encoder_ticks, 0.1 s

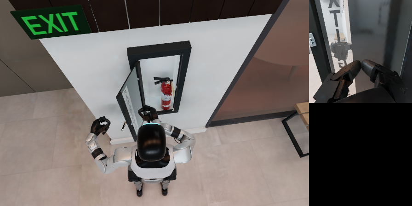R joints -37 -24 51 -21 59 27 -61, 286 81 951, 15 99 0, 99 -15 -4, 0, tips -10 85 128, -8 91 124, -48 46 59. L joints 5 34 32 14 -32 14 -50, 235 258 925, 14 -97 19, 99 15 -1, 0, tips -1 80 121, 1 86 128, 45 45 60. Camera -199 -20 1946, 48 1 -87, -2 -100 -2
1631,1771,2628,1811,2720,2354,1352,0,-10,85,128,-8,91,124,-48,46,59,2103,2433,2413,2206,1681,2202,1476,0,-1,80,121,1,86,128,45,45,60

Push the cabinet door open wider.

1602,1830,2624,1838,2704,2364,1282,0,-10,86,128,-8,91,124,-48,46,59,2103,2433,2413,2206,1681,2202,1476,0,-1,81,121,1,87,128,45,45,60
